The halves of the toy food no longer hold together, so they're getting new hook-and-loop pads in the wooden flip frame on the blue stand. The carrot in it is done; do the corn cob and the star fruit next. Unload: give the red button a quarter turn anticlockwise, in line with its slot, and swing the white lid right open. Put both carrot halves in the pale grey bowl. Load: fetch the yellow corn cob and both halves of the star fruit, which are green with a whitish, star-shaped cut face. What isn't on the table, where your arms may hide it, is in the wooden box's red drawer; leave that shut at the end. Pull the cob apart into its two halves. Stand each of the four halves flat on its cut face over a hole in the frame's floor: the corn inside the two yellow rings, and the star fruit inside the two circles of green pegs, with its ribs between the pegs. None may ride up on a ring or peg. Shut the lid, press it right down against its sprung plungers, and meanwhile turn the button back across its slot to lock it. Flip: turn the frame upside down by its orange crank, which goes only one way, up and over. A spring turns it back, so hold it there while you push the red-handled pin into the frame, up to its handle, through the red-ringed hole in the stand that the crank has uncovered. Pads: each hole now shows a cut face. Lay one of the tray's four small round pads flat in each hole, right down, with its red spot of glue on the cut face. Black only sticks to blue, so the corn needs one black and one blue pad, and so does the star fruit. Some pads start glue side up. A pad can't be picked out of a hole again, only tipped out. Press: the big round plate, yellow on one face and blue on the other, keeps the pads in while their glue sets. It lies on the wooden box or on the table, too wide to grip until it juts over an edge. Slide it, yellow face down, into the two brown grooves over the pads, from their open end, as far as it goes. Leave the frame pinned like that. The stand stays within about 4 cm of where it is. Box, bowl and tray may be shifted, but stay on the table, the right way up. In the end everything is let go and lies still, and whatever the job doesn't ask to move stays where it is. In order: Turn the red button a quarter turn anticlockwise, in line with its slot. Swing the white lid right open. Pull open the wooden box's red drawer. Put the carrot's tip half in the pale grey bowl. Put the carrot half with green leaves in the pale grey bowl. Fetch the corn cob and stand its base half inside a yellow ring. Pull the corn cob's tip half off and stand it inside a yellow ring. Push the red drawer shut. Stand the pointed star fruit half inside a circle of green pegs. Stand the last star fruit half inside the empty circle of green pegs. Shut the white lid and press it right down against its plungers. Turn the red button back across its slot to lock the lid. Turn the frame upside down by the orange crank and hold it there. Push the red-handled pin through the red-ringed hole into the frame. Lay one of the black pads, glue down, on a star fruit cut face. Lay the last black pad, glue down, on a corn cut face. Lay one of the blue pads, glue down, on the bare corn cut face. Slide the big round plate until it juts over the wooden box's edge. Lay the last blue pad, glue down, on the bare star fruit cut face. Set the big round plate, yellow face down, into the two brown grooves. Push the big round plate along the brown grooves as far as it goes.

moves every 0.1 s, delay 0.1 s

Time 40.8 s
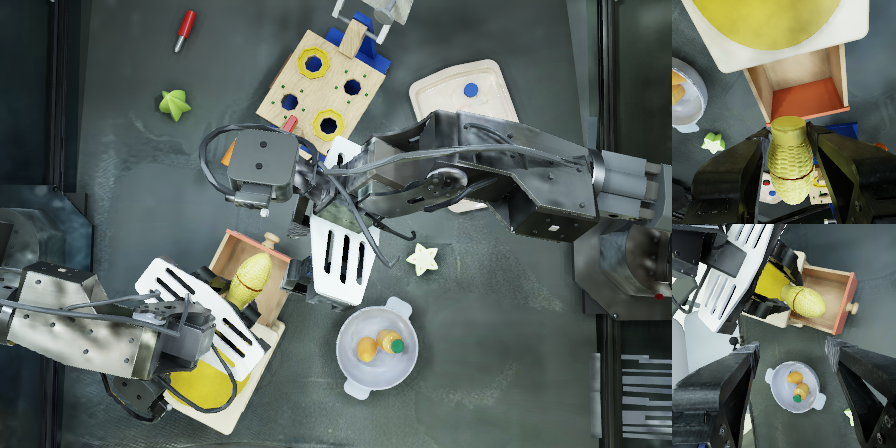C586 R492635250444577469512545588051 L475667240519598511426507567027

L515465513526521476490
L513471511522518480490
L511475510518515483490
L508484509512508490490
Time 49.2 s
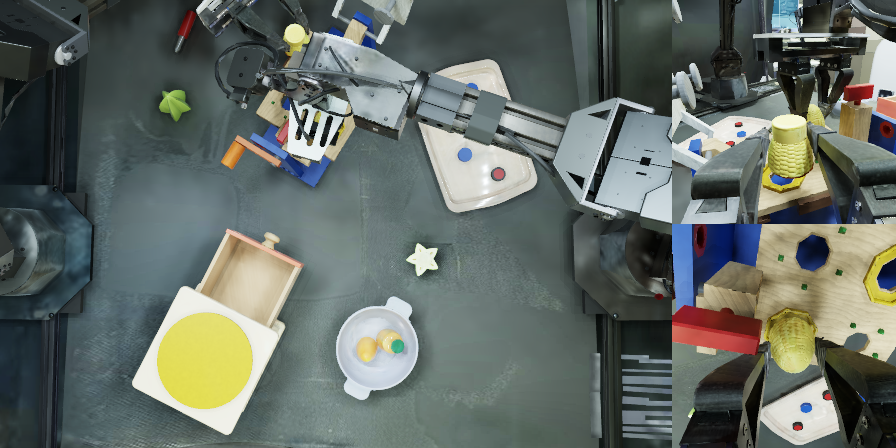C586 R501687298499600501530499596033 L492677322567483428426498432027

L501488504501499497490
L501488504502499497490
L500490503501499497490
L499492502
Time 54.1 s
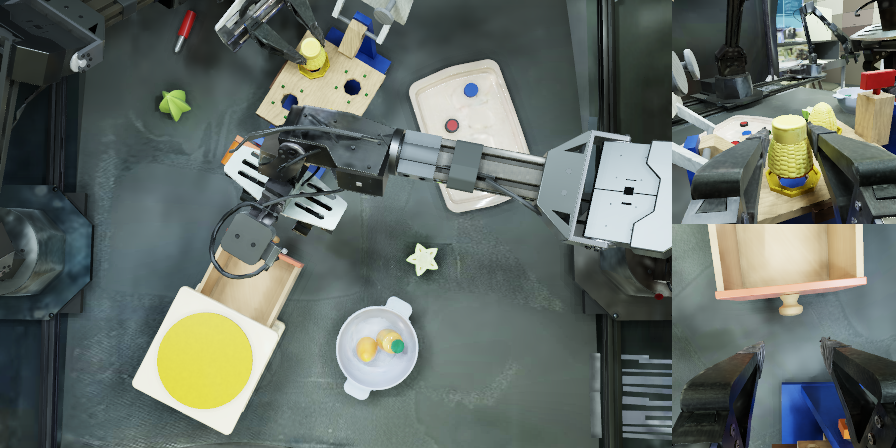C586 R484689263479591465413499549043 L497682319568482429428501431027

R497506495
R499506495
R499506495
R499506495
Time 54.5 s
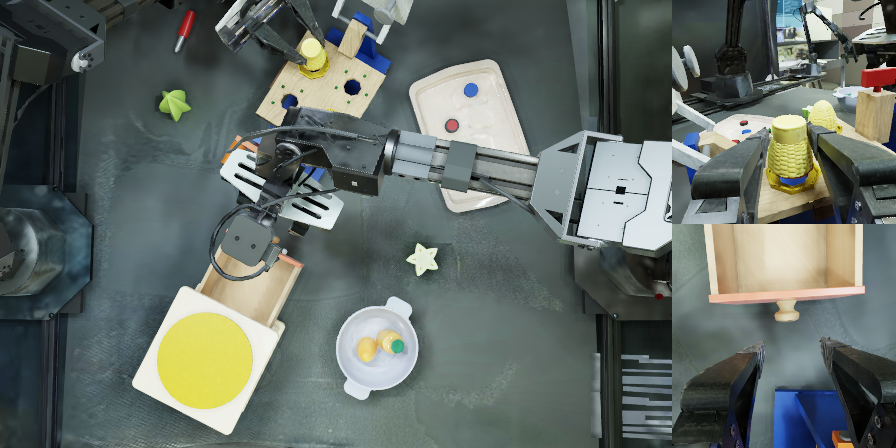C586 R483690262479591464412498547043 L497682320568482429428501431027

R499505497
R499502498
hold
hold
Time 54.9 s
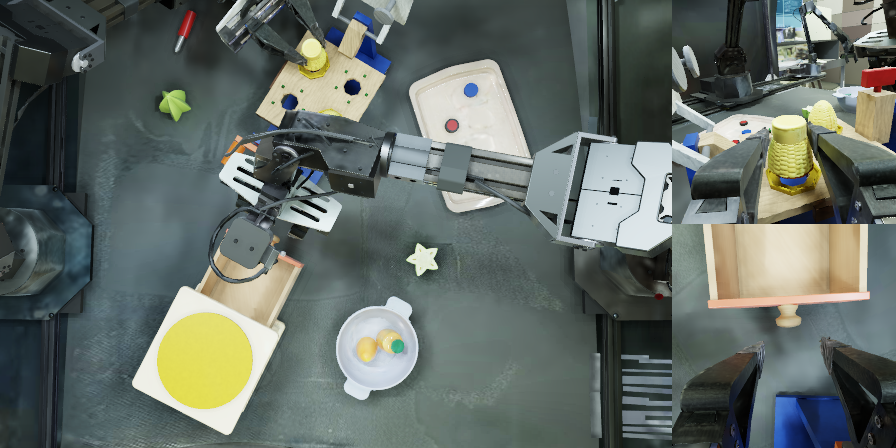C586 R482692261479591463412499547043 L497682319568482429428501431027

hold
R499508497 L500502500501500501490
R497516492499499500500 L500506498
R496523489 L500507498
R498525487 L500508499501500501490
R499522490 L500506499
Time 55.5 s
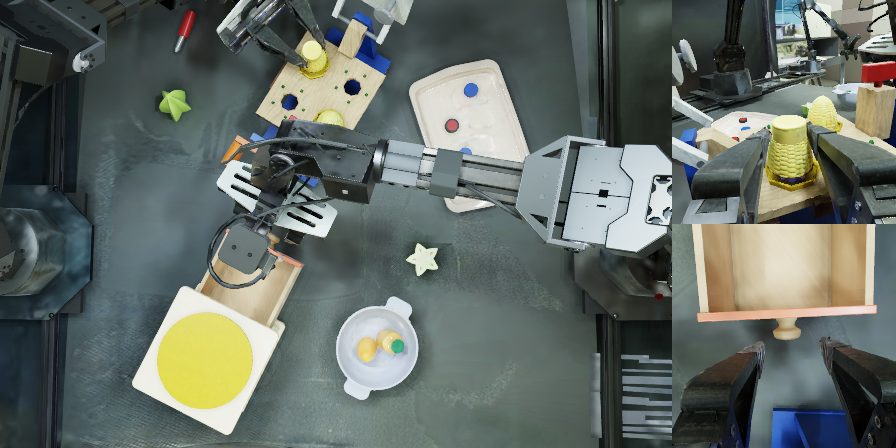C586 R480696259479590463411498546043 L497684319568483429428501431027

R500519493 L500503499
R501512497
R502507498
R503504500
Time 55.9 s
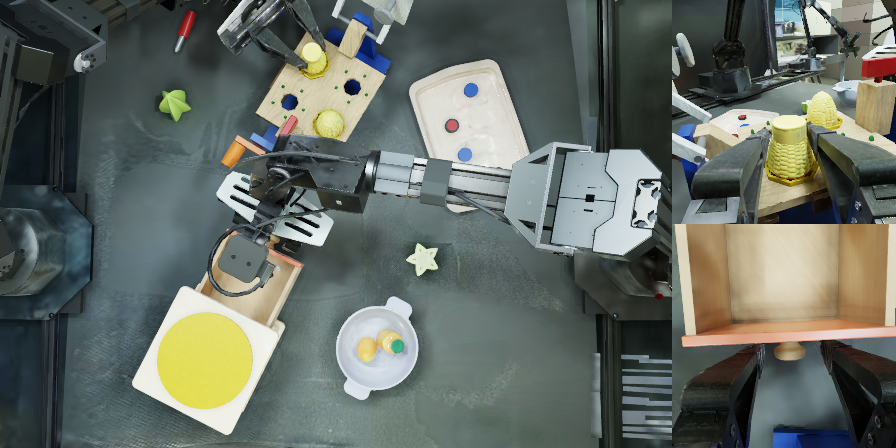C586 R479701257479590463411498546043 L497685319568484428428501431027

R503503499
R503503499
R502502500
R501501500500500499476 L500500500499500501514
R501501500500500499476 L500500500499500501511
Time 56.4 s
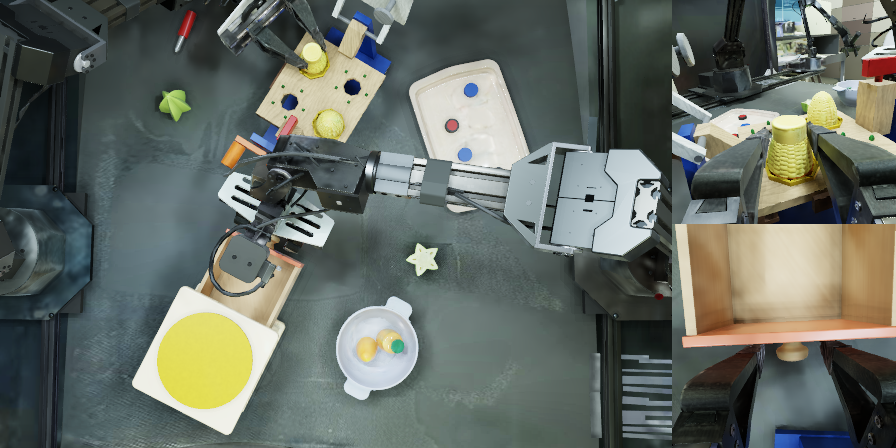C586 R480701257479590462411499546038 L497685319568484429428501431027

R501501500500500499487 L500500500499500501508
hold
hold
hold
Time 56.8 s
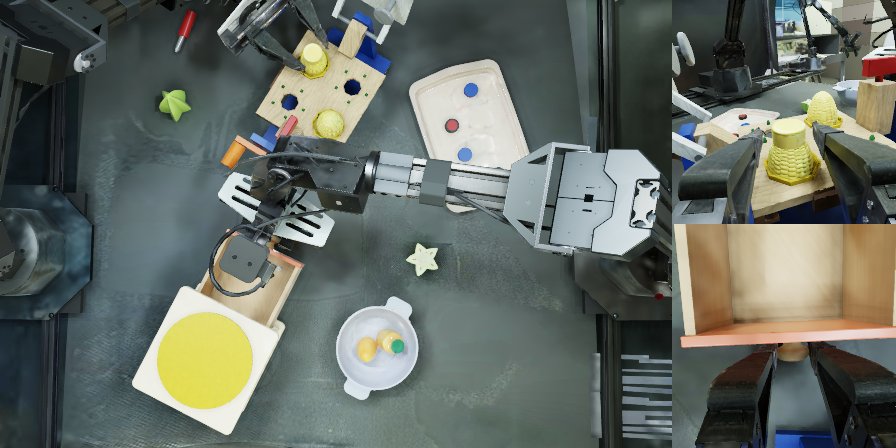C586 R480702257480590462411499546023 L497685319568484429428501431037

R495499489500500500507 L493491507
R489500478 L486483514
R484500469 L474480517502501509509
R483499464 L464478519505502517509
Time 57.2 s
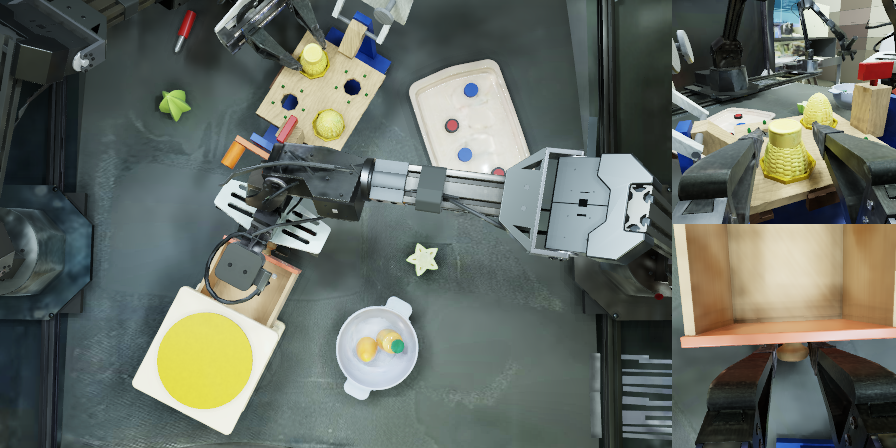C586 R478702253480591462411499546023 L495684320567485428427496432039

R482500465 L459486511509503527505
R482499465 L460499500510504535500
R485500469 L460508494513504540500
R487499473 L460510491515503540500
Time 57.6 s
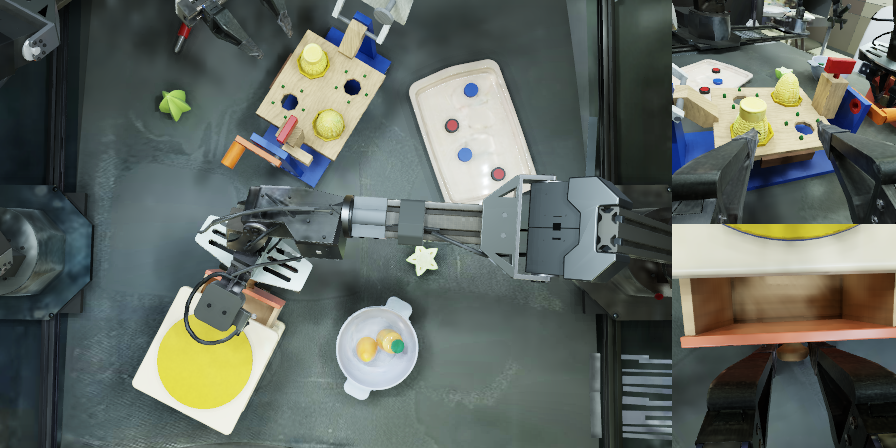C586 R472702241480590462411499546023 L482683322564515425429474435045

R490500478 L458511493518501539500
R491500482 L457511493521500538500
R495500488 L456513491524498537500
R498500494 L457513490527498535500
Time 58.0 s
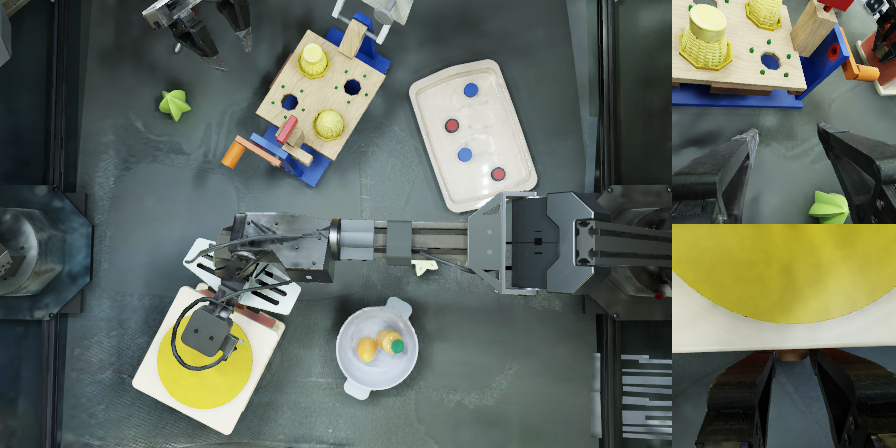C586 R469702235480590462411499546023 L467688319545558432447456427045

R499500496 L456513490531498531500
R499500497 L454514491533498529500
R499500497 L454514492535498524500
R499500497 L454515493537498520500
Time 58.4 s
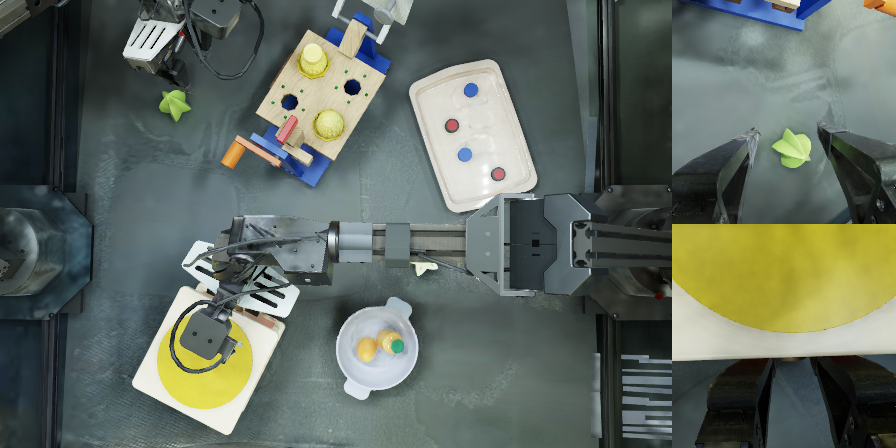C586 R469702234480590462411499546023 L452693314518590461467468411045

R499500498 L461513495532499514500
R499500498 L468510497527501510500
R500500498 L480506500516501506500
L491503502508501502500
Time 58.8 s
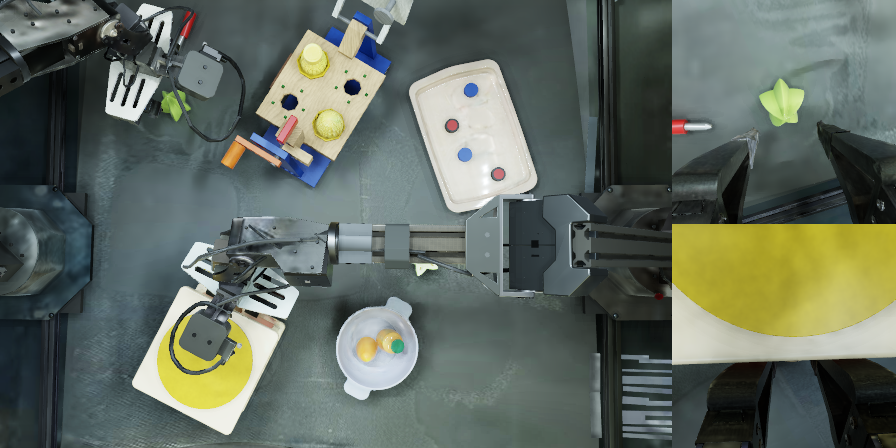C586 R469702234480590462411499546023 L439697311502600495473496404045

L497502503503501501500
L499501504
L499502503
L500502503
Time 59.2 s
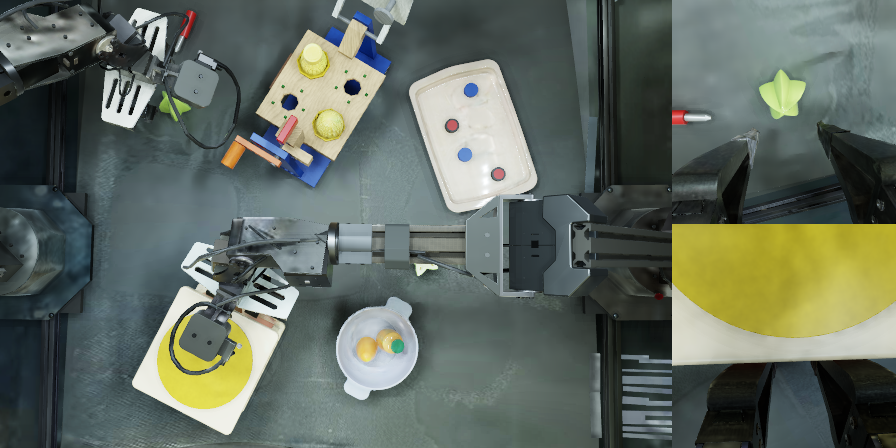C586 R469702234480590462411499546023 L438698311501600499472499404045

L499502502
L499502501
hold
hold
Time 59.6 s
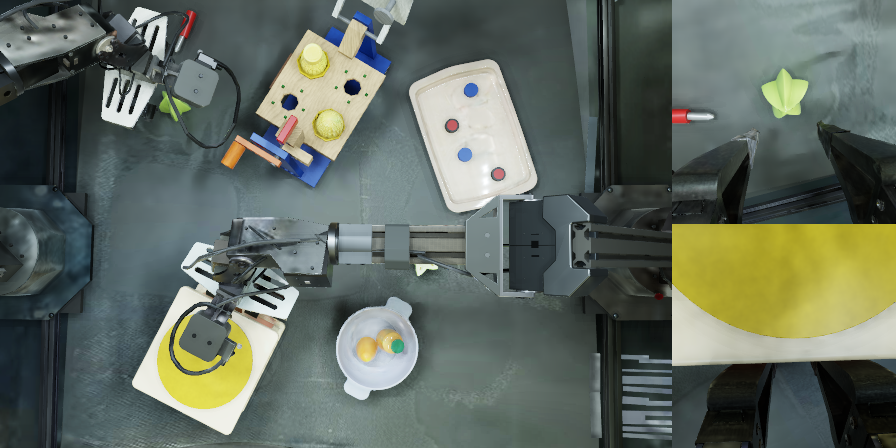C586 R469702234480590462411499546023 L438698311501600500472500404045

hold
hold
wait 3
R500500499500500500516 L500510500500498500500
R500500499500500500516 L498521500500497501500
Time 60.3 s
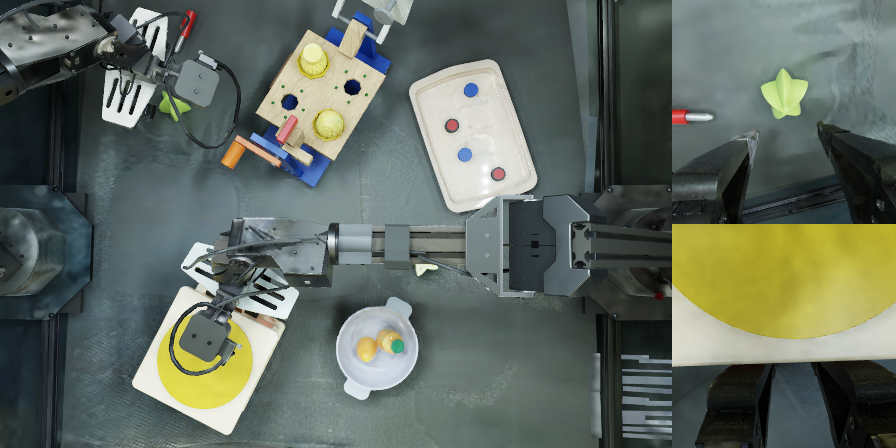C586 R469702233480590462411499546026 L438699311500600500472500404045

R499499501500500500510 L498527500500496501500
R498497503 L498527499500497500500
R501486508 L499522500
R502473513 L499518500
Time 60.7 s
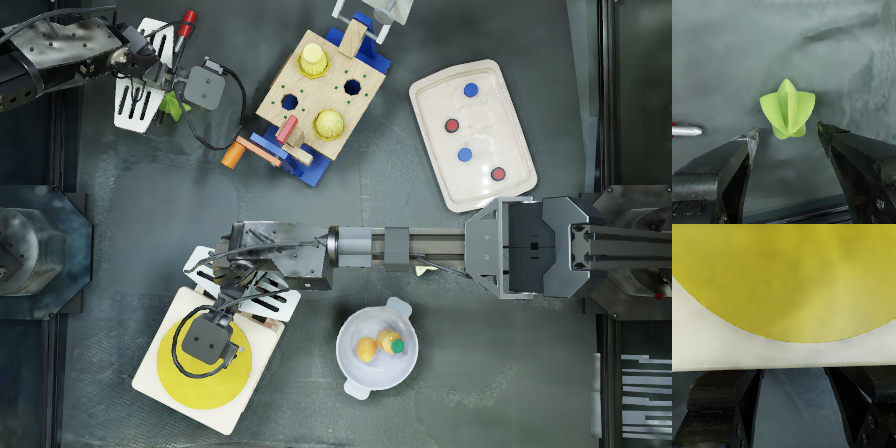C586 R470703233481591462411500545038 L438707311500600500476500403045

R517464519501507495508 L498510500
R530456523503513489508 L498505500
R548463525506521480500 L498501500
R562478524509526473500 L498501500
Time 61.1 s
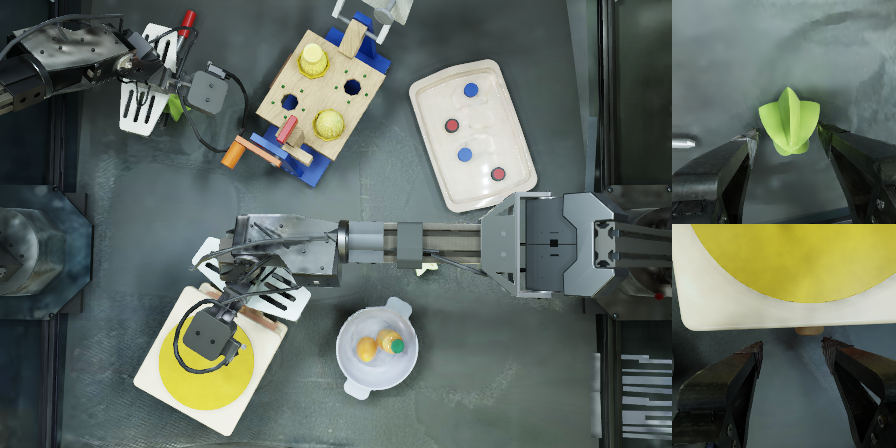C586 R477695236489593465416510553046 L438711311500600500476500403045

R569489523512528471500
R571494521515528471500
R571498520518529472500
R571500518520528473500
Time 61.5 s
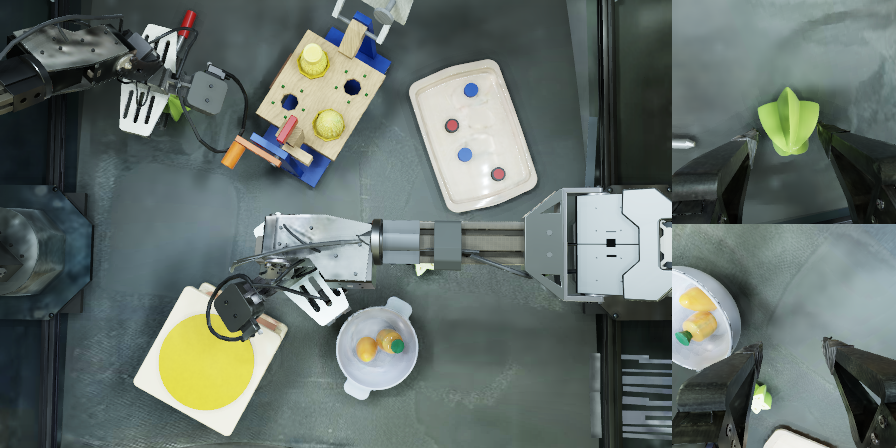C586 R501693242515597479448526581046 L438711311500600500476500403045

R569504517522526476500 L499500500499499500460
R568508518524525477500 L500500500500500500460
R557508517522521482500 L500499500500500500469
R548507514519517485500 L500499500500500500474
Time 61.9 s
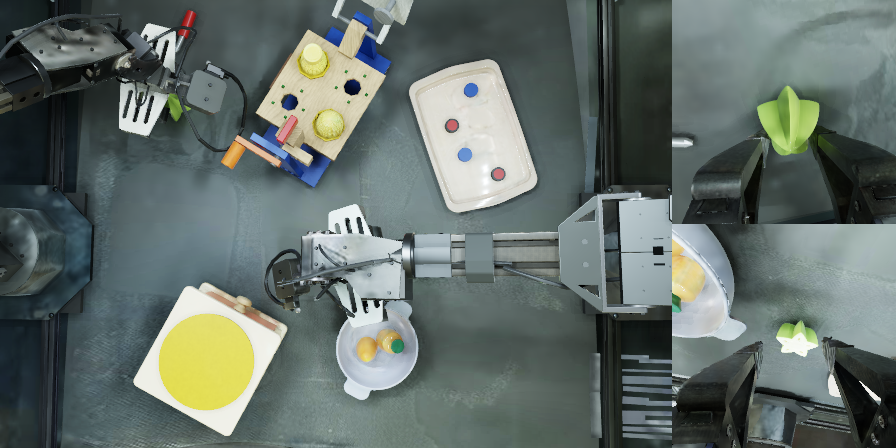C586 R525697247540591495486512598046 L437711311500600500477500403026

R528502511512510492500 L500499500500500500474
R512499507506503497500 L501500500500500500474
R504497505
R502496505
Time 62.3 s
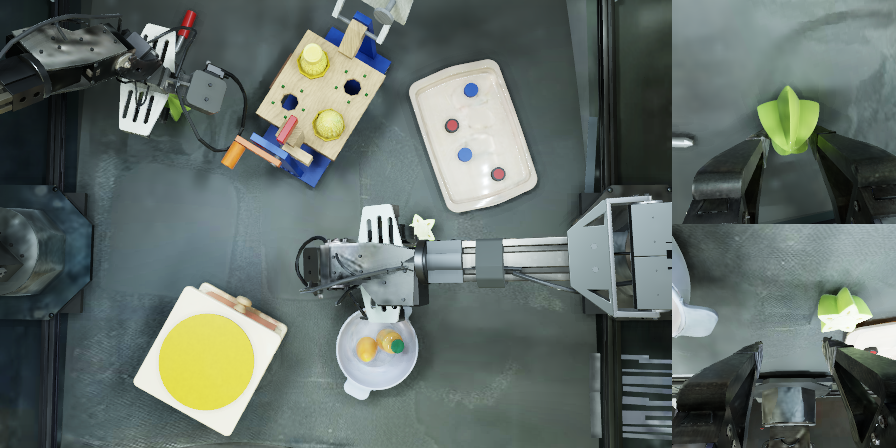C586 R534699249549587501497501600046 L437711311500600500477500403026

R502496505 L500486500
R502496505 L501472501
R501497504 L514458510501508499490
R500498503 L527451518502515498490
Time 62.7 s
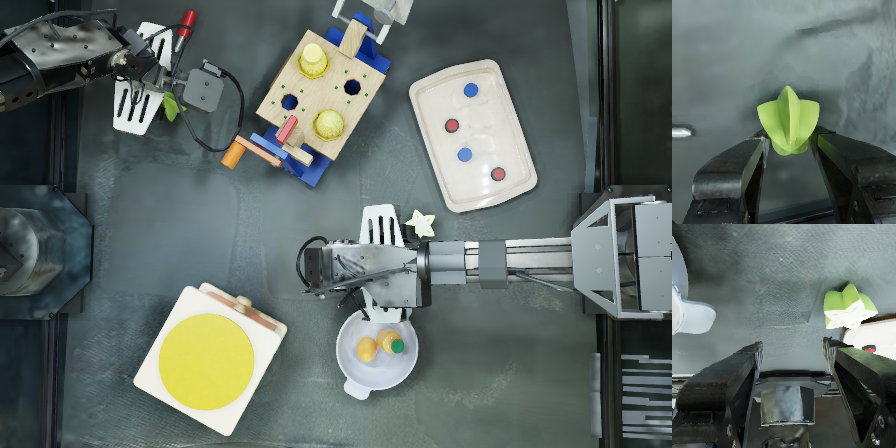C586 R535698249549587502497500600046 L437706311498600498476498403026

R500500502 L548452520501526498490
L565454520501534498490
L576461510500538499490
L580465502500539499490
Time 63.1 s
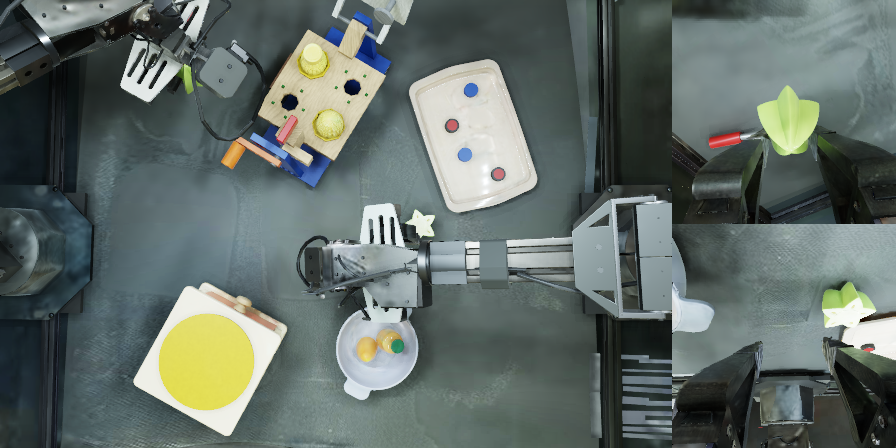C586 R535698249549587502497499600046 L452691318499600499447499415026

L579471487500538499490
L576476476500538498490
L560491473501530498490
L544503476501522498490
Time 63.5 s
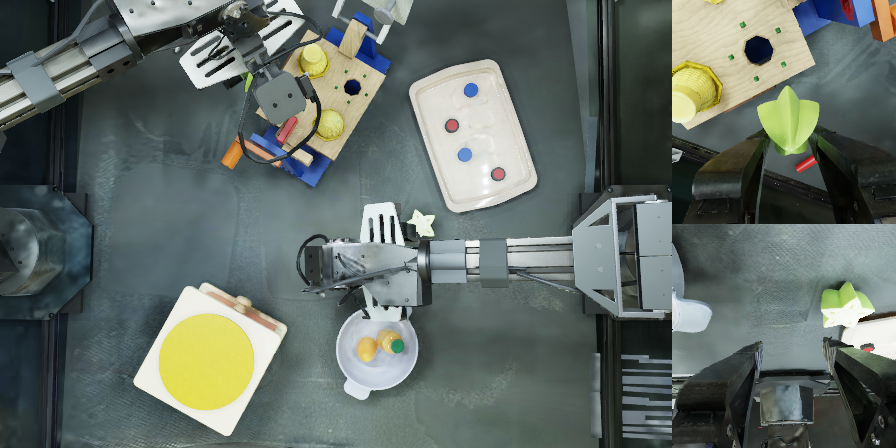C586 R535698250549587502497499600046 L477683314498600499415498448026

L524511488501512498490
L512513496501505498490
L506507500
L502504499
